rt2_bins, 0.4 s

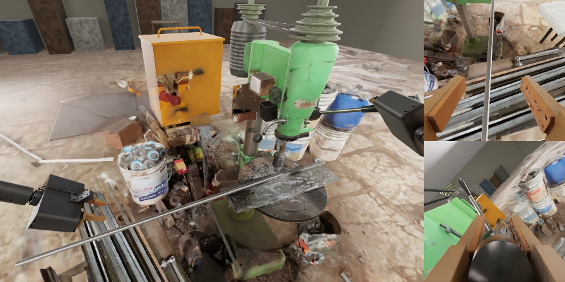R 870 -447 402, 100 -3 -3, -4 -72 -69, 22. L 733 314 123, 27 -68 -68, -93 -37 0, 47. Base. Camera 367 4 622, 82 -1 -57, 0 -100 1

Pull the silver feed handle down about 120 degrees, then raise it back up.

0 138 129 143 104 126 135 190 128 128 128 128 128 128 90 128 128 128
